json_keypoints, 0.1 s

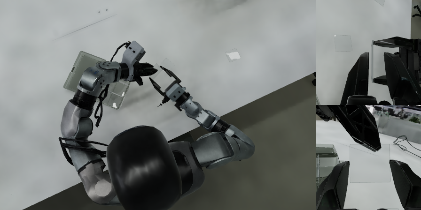R 274 -111 134, 92 38 5, 36 -91 19, 47. L 290 -102 158, -9 -82 -57, -86 -23 46, 18. Camera 94 -35 846, 11 -5 -99, -39 -92 0
{"right": {"points": [162.9, -157.0, 128.0, 261.5, -80.9, 127.4, 285.9, -142.0, 140.3]}, "left": {"points": [300.6, -4.2, 225.9, 273.4, -106.5, 166.3, 306.3, -97.9, 148.7]}}

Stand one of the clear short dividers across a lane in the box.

{"right": {"points": [162.8, -157.0, 127.9, 269.6, -101.2, 131.7, 277.8, -121.7, 136.0]}, "left": {"points": [301.3, -6.5, 219.1, 274.4, -108.4, 158.6, 307.1, -99.3, 140.8]}}
